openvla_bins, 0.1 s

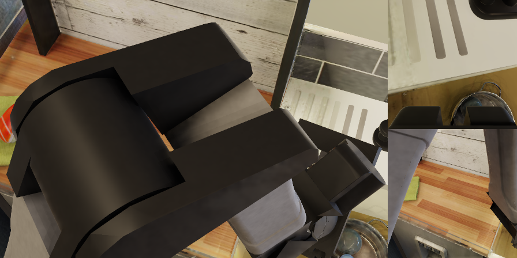R 161 145 699, 45 8 89, 83 34 -44, 4. Camera 596, 0 -50 -86

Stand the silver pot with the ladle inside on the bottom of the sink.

128 128 128 128 128 128 0
